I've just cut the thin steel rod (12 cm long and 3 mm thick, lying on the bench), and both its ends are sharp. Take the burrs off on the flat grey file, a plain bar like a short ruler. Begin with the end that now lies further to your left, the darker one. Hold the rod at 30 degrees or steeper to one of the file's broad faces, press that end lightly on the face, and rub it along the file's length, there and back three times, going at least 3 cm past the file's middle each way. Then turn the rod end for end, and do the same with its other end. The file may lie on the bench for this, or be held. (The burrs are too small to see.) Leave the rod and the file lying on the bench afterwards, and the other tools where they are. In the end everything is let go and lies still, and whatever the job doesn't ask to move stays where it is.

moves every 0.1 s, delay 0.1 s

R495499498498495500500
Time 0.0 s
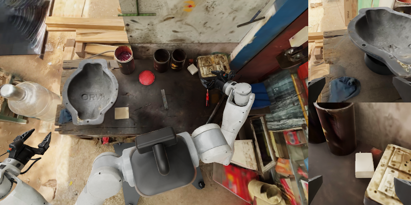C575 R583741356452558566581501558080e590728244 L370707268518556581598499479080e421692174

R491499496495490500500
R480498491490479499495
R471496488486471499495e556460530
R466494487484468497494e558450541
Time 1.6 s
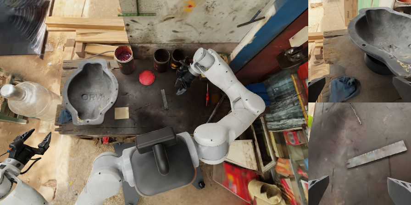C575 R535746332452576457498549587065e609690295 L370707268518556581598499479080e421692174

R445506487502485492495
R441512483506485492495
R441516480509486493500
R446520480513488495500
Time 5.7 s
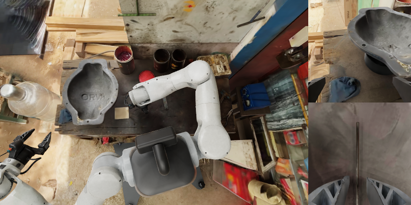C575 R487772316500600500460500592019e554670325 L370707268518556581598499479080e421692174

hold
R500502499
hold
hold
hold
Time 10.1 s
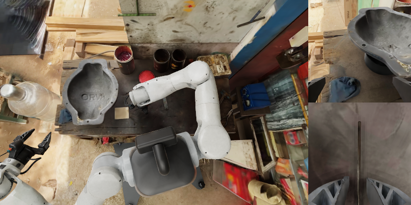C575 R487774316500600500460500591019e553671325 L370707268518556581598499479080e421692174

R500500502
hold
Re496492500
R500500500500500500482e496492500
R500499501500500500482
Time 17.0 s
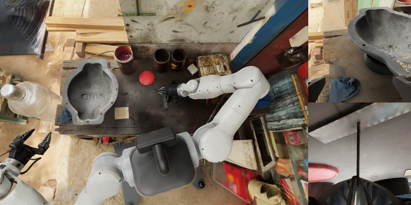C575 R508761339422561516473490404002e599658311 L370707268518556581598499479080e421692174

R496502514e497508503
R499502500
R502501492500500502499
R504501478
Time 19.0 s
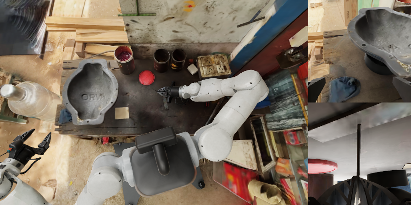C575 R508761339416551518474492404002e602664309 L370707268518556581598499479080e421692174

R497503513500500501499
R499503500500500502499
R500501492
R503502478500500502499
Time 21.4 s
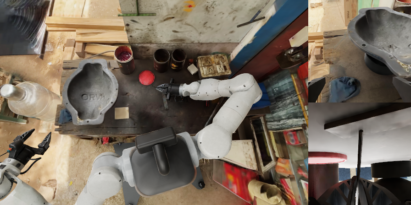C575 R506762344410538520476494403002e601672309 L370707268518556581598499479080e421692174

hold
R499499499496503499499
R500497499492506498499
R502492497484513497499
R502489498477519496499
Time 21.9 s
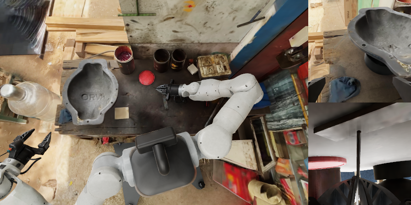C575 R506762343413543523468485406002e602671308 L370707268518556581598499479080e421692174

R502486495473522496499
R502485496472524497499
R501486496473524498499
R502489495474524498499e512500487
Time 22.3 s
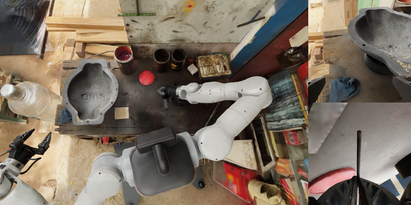C575 R508760341425560528439455435002e608666303 L370707268518556581598499479080e421692174

R502492494475524499499e510503489
R503497491475524500499
R503500489476523499499
R502499491477523498499
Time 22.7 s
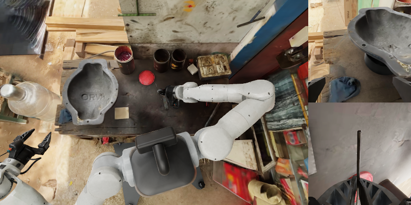C575 R510758338438573528422440481002e611666300 L370707268518556581598499479080e421692174

R501500492478524498499
R500500492478524498499
R500502490477524497499
R501503492478525496499
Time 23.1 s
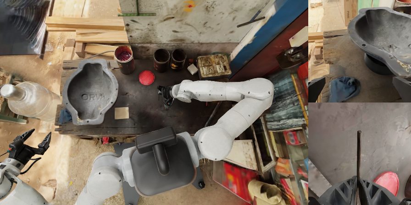C575 R511759335450584522422446532002e609666302 L370707268518556581598499479080e421692174

R501504493478525495499e490509510
R501505493478525494499e488511511
R501507492480522494499
R500506493484517495499
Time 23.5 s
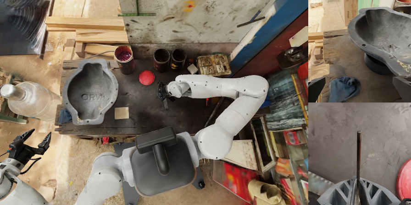C575 R513760332463592509439468573002e605668306 L370707268518556581598499479080e421692174

R498502497490511497499
R499502498493506498499
R499501499497503499499
hold
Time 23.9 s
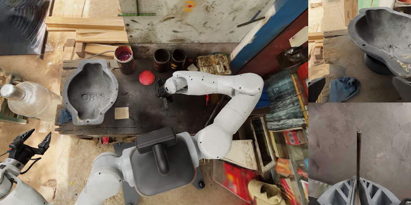C575 R513761331468595501450482585002e602669309 L370707268518556581598499479080e421692174

hold
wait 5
R499502503
R499504506
R498505508
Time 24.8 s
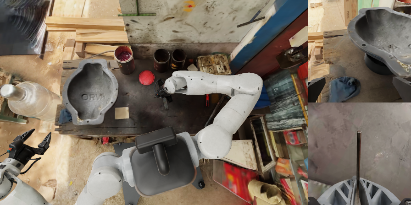C575 R512762332468595501450482585002e601669309 L370707268518556581598499479080e421692174

R498506508
R498506506
R499505504
R499504502
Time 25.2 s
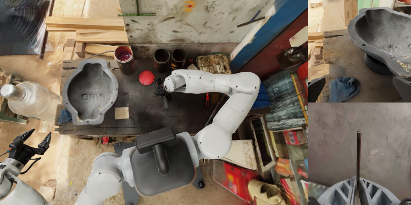C575 R512764334468595501450482585002e600670310 L370707268518556581598499479080e421692174

R500503502
R501502496498500501499
R502501491497500503499
R505501480497500504499
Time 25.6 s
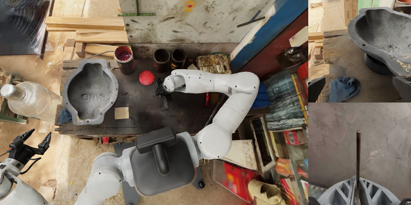C575 R511765334466594500450482585002e600671310 L370707268518556581598499479080e421692174

R508502472497500503499
R510502465497500503499
R511502462498500502499
R512502464498501502499e520507479
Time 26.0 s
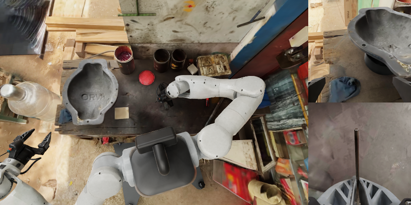C575 R513765322462592497451482585002e606671305 L370707268518556581598499479080e421692174

R510502467498501502499e518507479
R509503475497501502499
R506502483497500502499
R503502498498500502499
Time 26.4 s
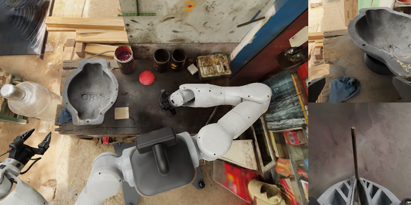C575 R515765311458591495452483586002e611673299 L370707268518556581598499479080e421692174

R501502507498500502499
R499502520498501502499
R497502530499501502499
R496501538499501502499
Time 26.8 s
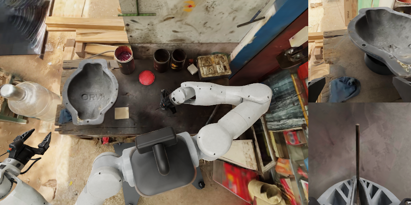C575 R515765315455589492452484586002e611673299 L370707268518556581598499479080e421692174

R494500540499500502499
R493500539499500502499
R493499535499500502499e488509510
R495499526499500502499e492509506
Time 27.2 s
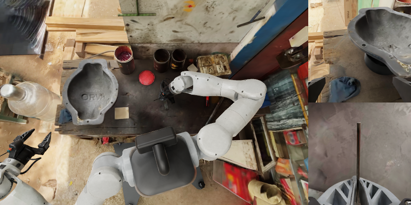C575 R512765330452587490453484587002e607674304 L370707268518556581598499479080e421692174

R498503514498500502499
R501504500498500502499
R501501494499500503499
R505501480498500503499
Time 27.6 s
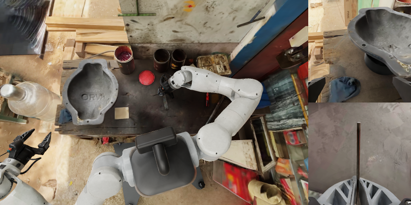C575 R511765334449585489454484587002e606676304 L370707268518556581598499479080e421692174

R508501472498500502499
R510502464498500502499
R511502463498500502499
R512502464498501502499
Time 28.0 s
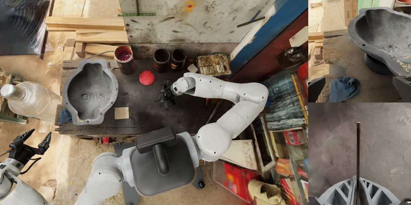C575 R513765323445583486454484587002e610676299 L370707268518556581598499479080e421692174

R511502467498501502499
R509502476497500501499
R506502484497500501499
R503502497498500502499e503504494
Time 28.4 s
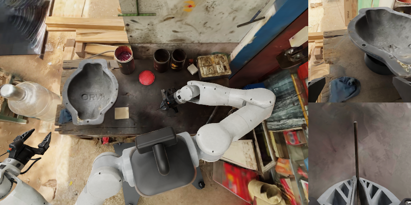C575 R515765312443580484454485588002e615675294 L370707268518556581598499479080e421692174

R501502506498500502499e500505498
R500504519498501502499
R496503526498500502499
R495502536499500502499
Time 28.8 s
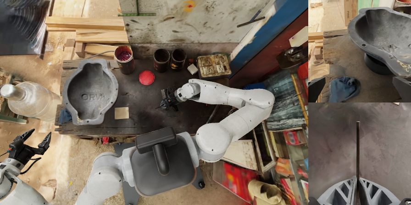C575 R515765314440578482455485588002e615676293 L370707268518556581598499479080e421692174

R493501540499500502499
R492500539499500502499
R492499535499500502499
R494499525499500503499
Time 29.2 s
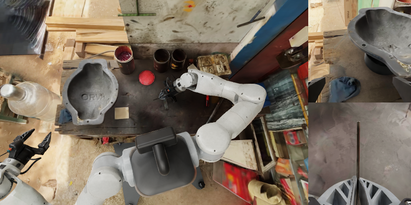C575 R513765330437575480456487589002e609679300 L370707268518556581598499479080e421692174

R496499518e493509505
R499500504499500502499e499507499
R502503491498500503499
R506504478497500502499
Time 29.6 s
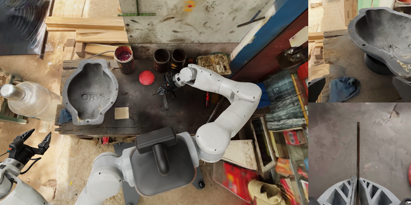C575 R511765335434572479456486589002e607681302 L370707268518556581598499479080e421692174

R508502472498500502499
R510502464498500502499
R512502462498500502499
R511502463498500502499
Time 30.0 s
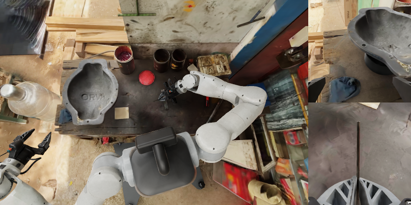C575 R512765323431569477457486589002e611680297 L370707268518556581598499479080e421692174

R511502467498500502499
R509503475498500501499
R507503484498501501499
R504502496498500502499
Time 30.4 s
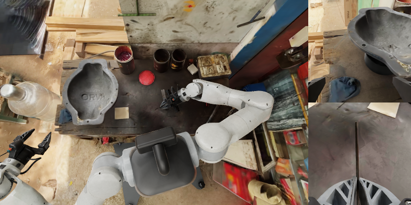C575 R515765312429566476457487589002e616679292 L370707268518556581598499479080e421692174

R502502506498500502499
R498503520498500502499
R496503529498500502499e489514510
R494502538e486516513
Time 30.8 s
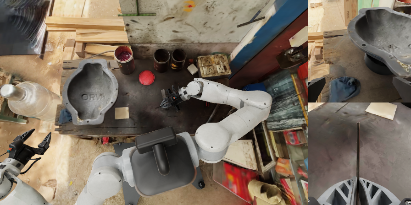C575 R514765316427563474457488590002e614680293 L370707268518556581598499479080e421692174

R493503535498500502499
R492502533498500503499
R492501534499500503499
R494500525499500503499
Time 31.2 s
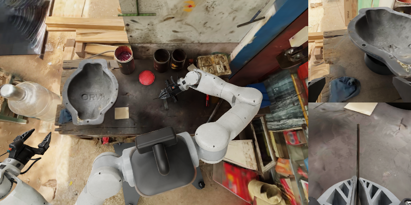C575 R512765330425560472458489590002e608685299 L370707268518556581598499479080e421692174

R495500518
R498500508
R499499504
hold
